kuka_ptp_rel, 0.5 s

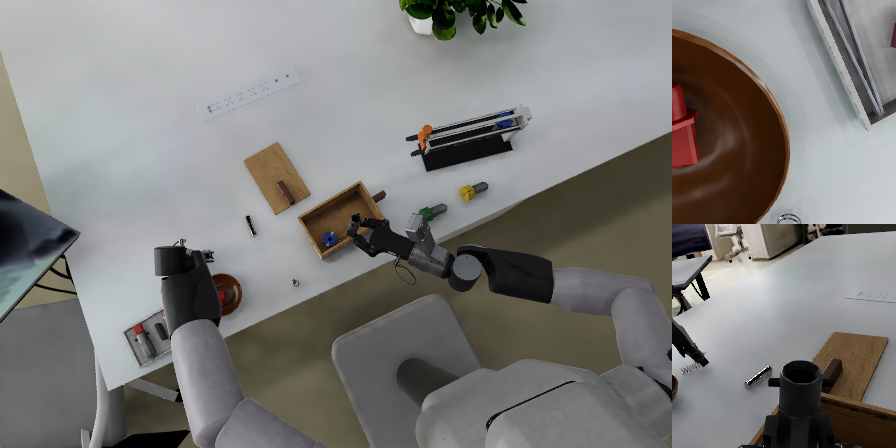R joints 16 36 -58 -106 48 0 -16, 449 46 155, 74 65 -18, 61 -76 -23, 25. L joints -77 35 117 -33 103 -40 27, 576 422 19, 29 0 -96, 35 93 11, 14. Camera 283 172 1120, 20 -9 -98, -41 -91 0

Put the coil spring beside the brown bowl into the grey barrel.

R: GRIP(12.0)
L: PTP_REL {A1 -8.90, A2 14.08, A3 -2.89, A4 -25.35, A5 -1.76, A6 -0.26, A7 -6.19}
L: GRIP(0.0)
